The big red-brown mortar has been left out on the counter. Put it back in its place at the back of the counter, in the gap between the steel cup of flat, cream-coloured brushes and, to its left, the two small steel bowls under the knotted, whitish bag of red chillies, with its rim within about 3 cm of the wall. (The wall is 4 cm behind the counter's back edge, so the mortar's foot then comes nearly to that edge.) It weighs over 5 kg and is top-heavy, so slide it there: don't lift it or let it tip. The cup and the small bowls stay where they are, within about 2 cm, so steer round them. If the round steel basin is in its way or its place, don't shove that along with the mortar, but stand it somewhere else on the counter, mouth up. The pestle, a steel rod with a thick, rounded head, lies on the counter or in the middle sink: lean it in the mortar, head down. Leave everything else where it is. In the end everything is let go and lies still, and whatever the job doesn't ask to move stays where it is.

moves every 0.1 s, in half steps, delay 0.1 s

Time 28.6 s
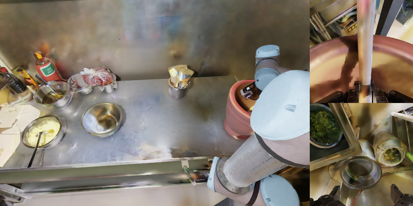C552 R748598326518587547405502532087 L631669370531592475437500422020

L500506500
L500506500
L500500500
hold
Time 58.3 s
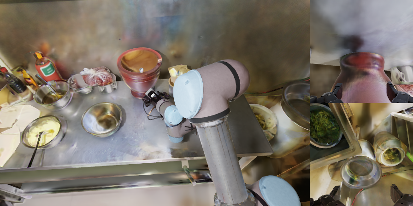C552 R748598326518587547405502532087 L492689422464545582408500460079

done
